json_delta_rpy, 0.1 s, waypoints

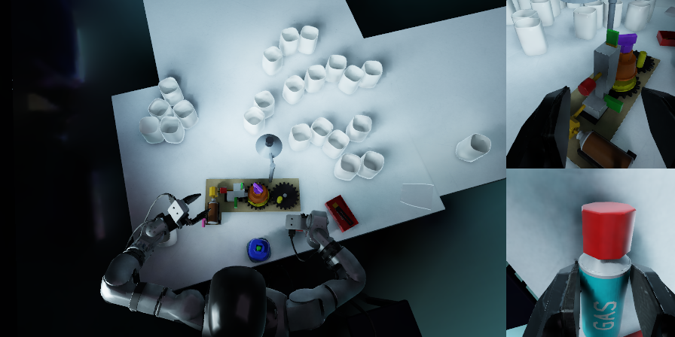R 243 -215 20, 2 1 -100, 99 -12 2, 34. L 303 140 173, 57 -78 -25, -81 -59 0, 52. Camera 77 -22 1150, 33 0 -94, -1 -100 0

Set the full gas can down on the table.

{"right": {"position": {"x": -1.9, "y": 0.1, "z": 47.9}, "rotation": {"roll": 0.5, "pitch": 0.6, "yaw": 0.4}, "grip": 0.00}, "left": {"position": {"x": -0.7, "y": -0.7, "z": -0.1}, "rotation": {"roll": 0.3, "pitch": 0.1, "yaw": 0.0}}}
